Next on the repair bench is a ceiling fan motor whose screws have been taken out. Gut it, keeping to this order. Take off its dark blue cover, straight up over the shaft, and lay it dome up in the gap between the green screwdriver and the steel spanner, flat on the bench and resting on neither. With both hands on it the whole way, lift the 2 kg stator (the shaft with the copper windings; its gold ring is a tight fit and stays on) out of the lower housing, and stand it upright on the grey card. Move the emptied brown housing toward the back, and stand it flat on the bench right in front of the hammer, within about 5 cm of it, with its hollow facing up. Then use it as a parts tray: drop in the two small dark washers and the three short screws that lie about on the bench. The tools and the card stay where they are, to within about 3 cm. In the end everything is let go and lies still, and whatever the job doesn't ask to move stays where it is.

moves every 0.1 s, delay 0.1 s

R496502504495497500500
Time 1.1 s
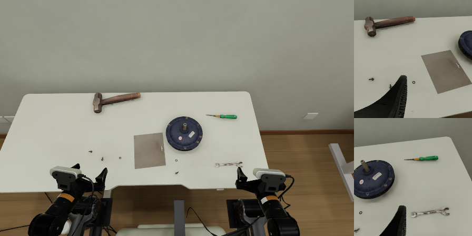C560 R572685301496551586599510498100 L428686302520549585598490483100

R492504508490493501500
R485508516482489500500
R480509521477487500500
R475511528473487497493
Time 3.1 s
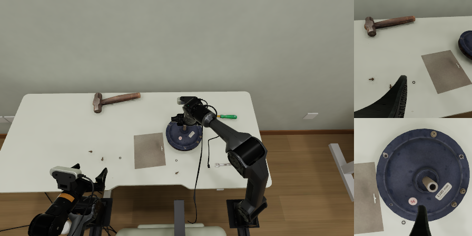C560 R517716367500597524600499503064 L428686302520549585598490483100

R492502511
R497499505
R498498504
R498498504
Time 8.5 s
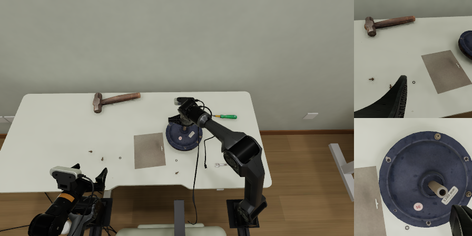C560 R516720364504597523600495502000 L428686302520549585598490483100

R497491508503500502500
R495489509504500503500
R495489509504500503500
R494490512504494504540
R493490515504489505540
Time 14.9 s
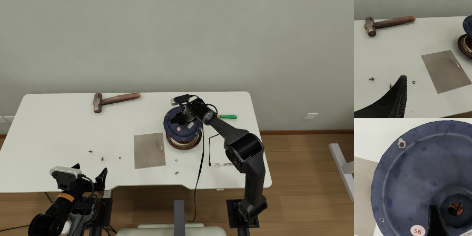C560 R512718373484594529592504538043 L428686302520549585598490483100

R507478487494499497490
R510488482491499495490
R511504480489499493490
R511516480488499493490
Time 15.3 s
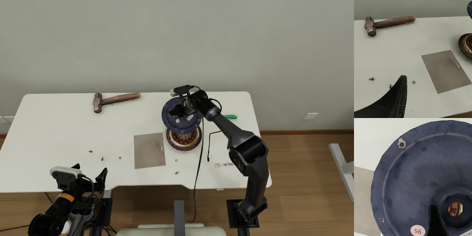C560 R511704375481592534592504538043 L428686302520549585598490483100

R510521480488499493490
R510522481489499494490
R509522482489499494490
R508522482489499494490
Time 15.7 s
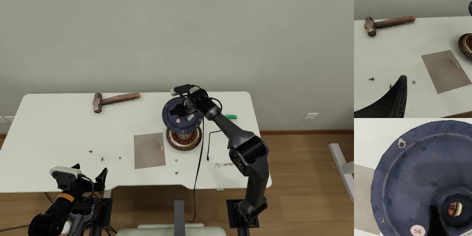C560 R512704374482593533592504539043 L428686302520549585598490483100

R508520484490499494490
R506517488492500496490
R504513492495500497490
R501508496
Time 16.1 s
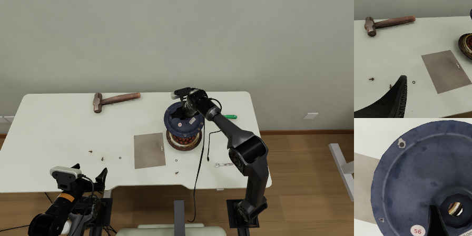C560 R514709370486596525592503539043 L428686302520549585598490483100

R500504499
hold
hold
hold
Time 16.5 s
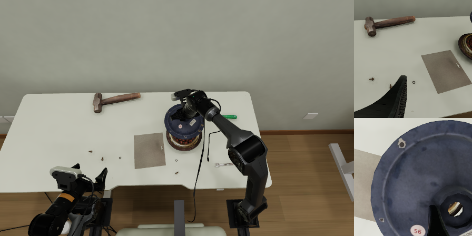C560 R514709370487596524592503539043 L428686302520549585598490483100

hold
R511499500
R523499499
R541499498
R555495500
R566494501503500501490
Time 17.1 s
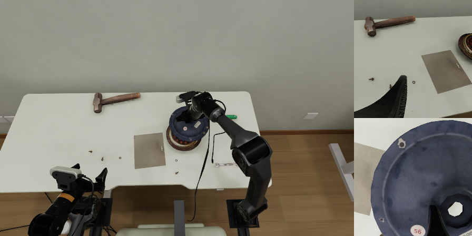C560 R524711368488597521592503539043 L428686302520549585598490483100

R572494501503500502490
R572506499503499501490
R569517498503499501490
R560534497503499501490
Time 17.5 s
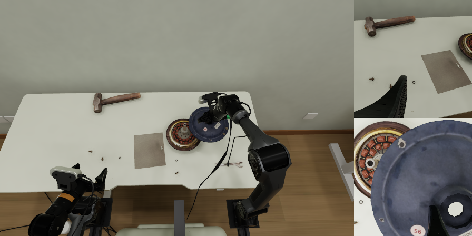C560 R549713367487597522592504538043 L428686302520549585598490483100

R553546497
R547552498503499501490
R544556499
R531558500
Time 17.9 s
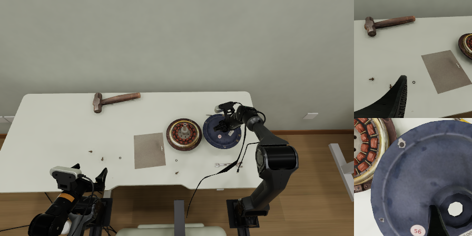C560 R567732364485596523592505539043 L428686302520549585598490483100

R519559501
R509552501
R504545501
R502533501
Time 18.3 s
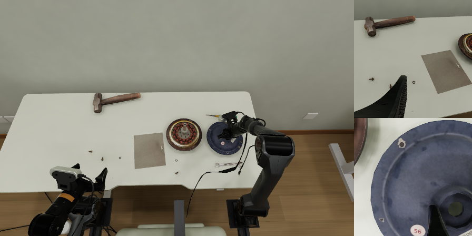C560 R570747364484596524592505540043 L428686302520549585598490483100

R503525501
R502514499
R503509498
R502508495
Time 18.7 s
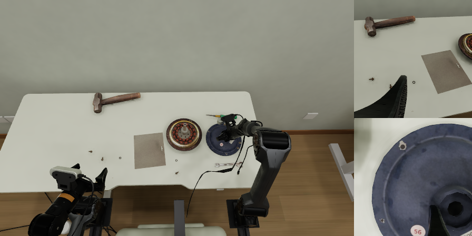C560 R570751366484595527592504540042 L428686302520549585598490483100

R502508494
R502508494
R502508494
R502508494
R502508495
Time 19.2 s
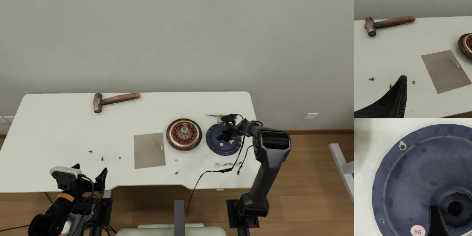C560 R570751366484595527592504540042 L428686302520549585598490483100

R502507495
R502507494
R502508495
R502507495
R502507495
R502507495
R502507495
R502507495
R502507495498500500521
R502507495498501500521
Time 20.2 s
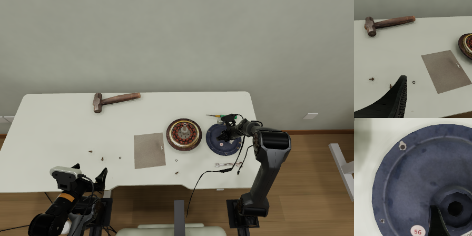C560 R570752366484595527592504539052 L428686302520549585598490483100

R502507495498501500517
R500503496
R499499498
R499498499
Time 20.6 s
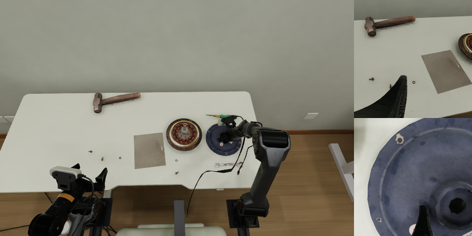C560 R571753364485596526592504538061 L428686302520549585598490483100

R498499499
R498487499 L505502504500507501500
R498476499 L510505508499513502500
R494465500503498499500 L520510519500522505494
R491459501506495497500 L528515528500527508494
R486466503516492493500 L540520540502527513490
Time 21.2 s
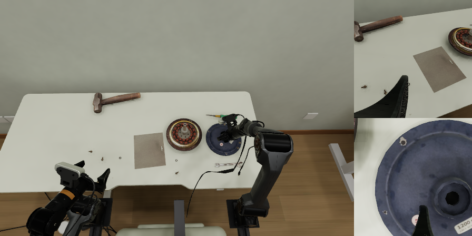C560 R570745364485595528592503539061 L433689306535551579592494462095

R482476502524490491500 L548524548504526518492
R479484504526489490500 L552525553507521520489
R486489505522491492500 L538516536506514512493
R485485508517492487500 L539515535506511511500
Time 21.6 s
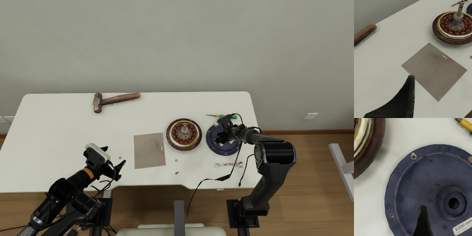C560 R563740364489588547586485548061 L448696321544556570578514439081

R492488505513496489500 L525511523504506508500
R499491505512499494500 L516508513502504504500
R501494505510498500500 L507502505
R497496503508497505500 L504502501
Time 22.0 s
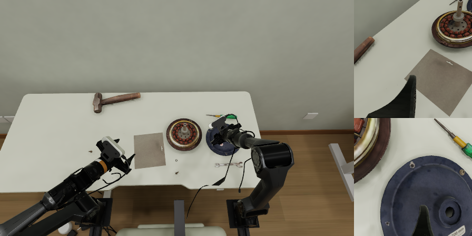C560 R562738365497584555583471549061 L453698326544556571574521437081

R486494503514491504500 L521512518500506503492
R476492503521486502500 L539522536501511505492
R469490504521482503500 L553525549501517502489
R466490505518481506500 L559522553501521497492
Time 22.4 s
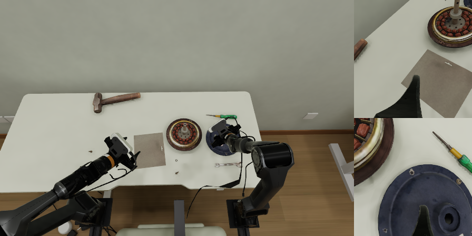C560 R559737365489573567577464552061 L462705335547559565567524430070

R465491504512480511500 L560522553498524491489
R464493502509480515500 L560525550493527487493
R465495501505480518500 L558523547492530483490
R465495499503480521500 L556523545490531481493
